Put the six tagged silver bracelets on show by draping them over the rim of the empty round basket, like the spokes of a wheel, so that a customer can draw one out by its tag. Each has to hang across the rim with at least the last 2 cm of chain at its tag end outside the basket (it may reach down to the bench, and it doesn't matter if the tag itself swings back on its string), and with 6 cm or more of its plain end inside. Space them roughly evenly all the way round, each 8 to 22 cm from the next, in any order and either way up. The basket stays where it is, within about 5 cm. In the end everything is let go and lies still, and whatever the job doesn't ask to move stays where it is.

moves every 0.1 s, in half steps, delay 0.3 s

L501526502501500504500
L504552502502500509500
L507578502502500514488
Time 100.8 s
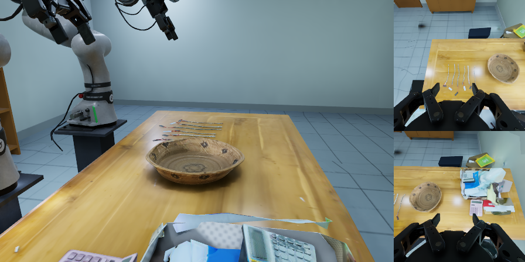C518 R445503390543590491483498401089e301450428 L477500566546588492483500402089e327450573

L511594504503498516488
L514596504504498517490
L514596504504498517491
L515596505504498517492
L515594505506500516492
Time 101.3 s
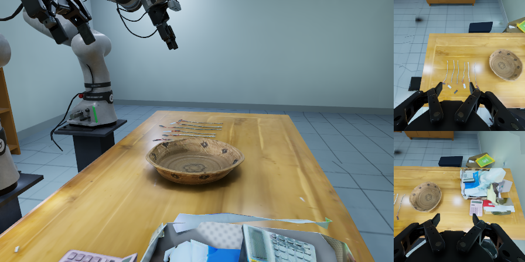C518 R445503390543590491483498401089e301450428 L477513566539592492483499401077e331446572

L515598505506500516493
L515598505507500518493
L515598505507500518495
L517598504506500519492
L517600504506500519492
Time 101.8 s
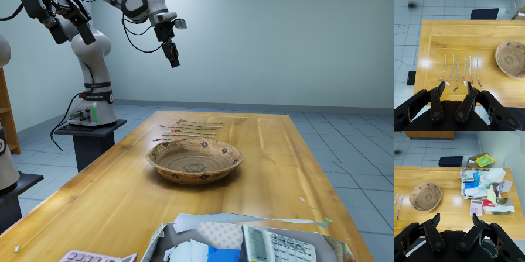C518 R445503390543590491483498401089e301450428 L478531567529596493484498401061e344436572

L517598504506500519494
L518600503506500519493
L520598501507500518493
L523596502506500516495
L524598500506500516494
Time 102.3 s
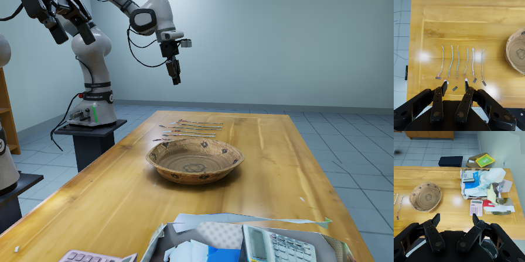C518 R445503390543590491483498401089e301450428 L478549567518598495484498401051e363426571

L524600500506498516494
L524598500505498515500
L524598498505498515496
L523592499505498512500
L523582496504498510500
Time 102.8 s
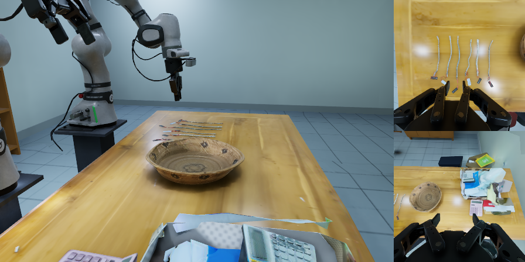C518 R445503390543590491483498401089e301450428 L479567568508600498484499401040e387422570

L521570497504498507500
L520550496
L519538494
L519530494
L516526494501498502500
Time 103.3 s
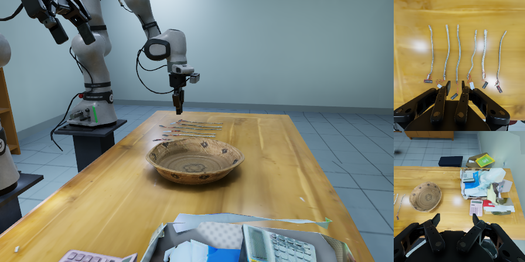C518 R445503390543590491483498401089e301450428 L479581568502600499484500401036e407424569

L515524495
L513522494
L513520494
L513520494
L513516494
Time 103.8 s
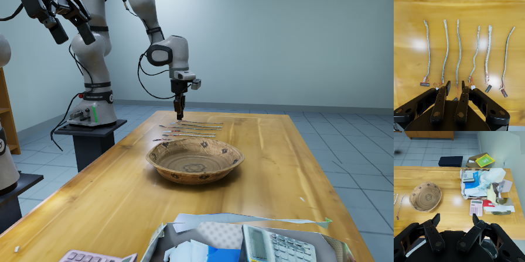C518 R445503390543590491483498401089e301450428 L480586569500600500484500401036e415426569

L513512494
L513506494
L513502494
L513500494
L513498494
